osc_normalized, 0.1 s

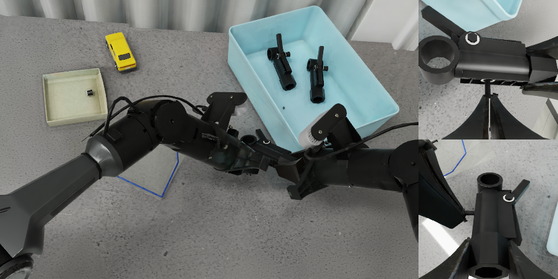R 300 -211 128, 39 52 -76, 68 -72 -15, 30. L 304 -145 116, 3 -74 -67, -51 -59 63, 0. Camera 0 -3 714, 50 -10 -86, -2 -99 11

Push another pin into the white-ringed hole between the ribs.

[0.000, 0.000, 0.000, 0.000, 0.000, 0.000, 1.00, -0.002, 0.004, -0.011, -0.002, 0.010, -0.001, 1.00]
